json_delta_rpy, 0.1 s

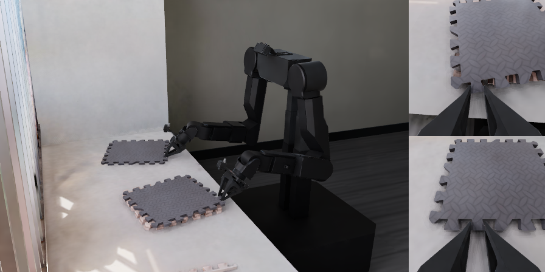R 569 -222 17, 67 -22 -71, -32 -95 0, 25. L 510 295 36, 68 4 -73, 5 -100 -1, 24. Base. Camera 1088 1623 801, -33 -88 -34, -93 36 0

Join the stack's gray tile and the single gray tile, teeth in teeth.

{"right": {"position": {"x": 0.0, "y": -0.6, "z": 0.5}, "rotation": {"roll": -0.2, "pitch": 0.0, "yaw": 0.1}, "grip": 0.00}, "left": {"position": {"x": -3.6, "y": -1.7, "z": -5.9}, "rotation": {"roll": -0.1, "pitch": 1.3, "yaw": -0.2}, "grip": 0.00}}
